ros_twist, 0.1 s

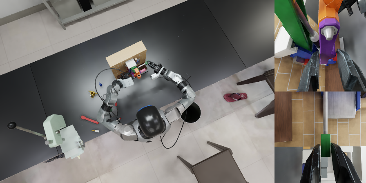R 382 -172 156, 83 55 0, 1 -1 100, 14. L 339 -25 202, 36 -84 -41, -82 -7 -57, 23. Camera 17 69 1189, 20 -8 -98, -41 -91 -1

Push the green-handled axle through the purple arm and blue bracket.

right_twist: {linear: {x: 0.000, y: 0.011, z: -0.002}, angular: {x: 0.00, y: 0.00, z: 0.00}}
right_gripper: {position: 0.007}
left_twist: {linear: {x: 0.000, y: 0.000, z: 0.000}, angular: {x: 0.00, y: 0.00, z: 0.00}}
left_gripper: {position: 0.016}
